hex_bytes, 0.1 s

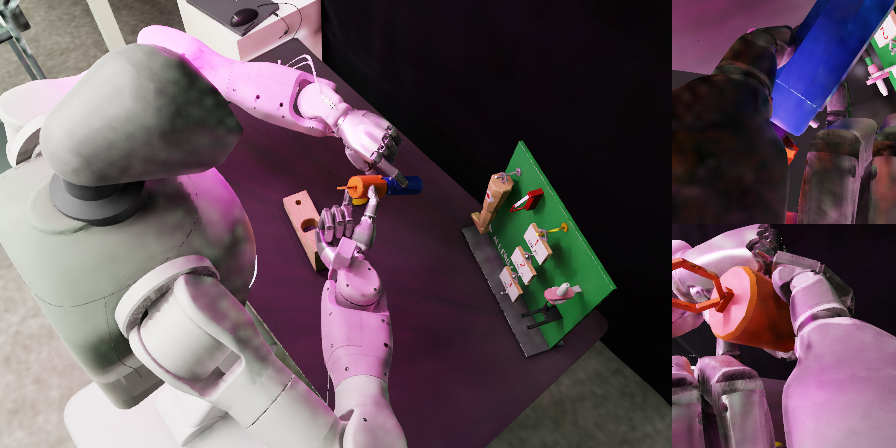R 51 883 605, 23 -59 77, 64 -51 -58, 42, tips -52 -70 201, -49 -125 200, -26 -78 97, -6 -81 91, 13 -87 80. L 125 932 651, 60 74 -31, 64 -68 -37, 35, tips -51 76 194, -52 123 195, -28 80 95, -8 83 91, 11 89 81. Camera 1156, 0 86 51, 100 0 0

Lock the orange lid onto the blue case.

800800800800800800FFF800800800800800800800800800800800800800800800800800800800800800FFF800800800800800800800800800800800800800800800
